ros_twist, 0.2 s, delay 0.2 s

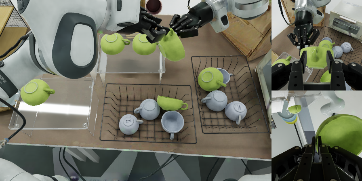R 497 -59 322, -56 81 -18, -82 -51 26, 7. L 417 -27 442, 43 -66 -61, -84 -54 -1, 39. Camera -8 4 855, 47 6 -88, 6 -100 -3

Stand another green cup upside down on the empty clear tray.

right_twist: {linear: {x: -0.001, y: -0.002, z: 0.001}, angular: {x: 0.00, y: 0.00, z: 0.00}}
right_gripper: {position: 0.000}
left_twist: {linear: {x: 0.000, y: 0.000, z: 0.000}, angular: {x: 0.00, y: 0.00, z: 0.00}}
left_gripper: {position: 0.038}
